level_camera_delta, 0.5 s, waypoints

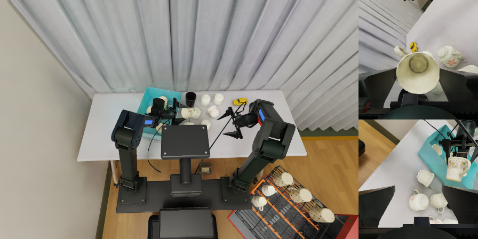R 223 779 369, -77 63 3, -38 -50 78, 80. L 42 812 471, 91 33 26, -9 76 -64, 64. Camera 993, 0 88 47, 100 0 0

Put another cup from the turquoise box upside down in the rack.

R461474533490505507501 L516478457523508487459
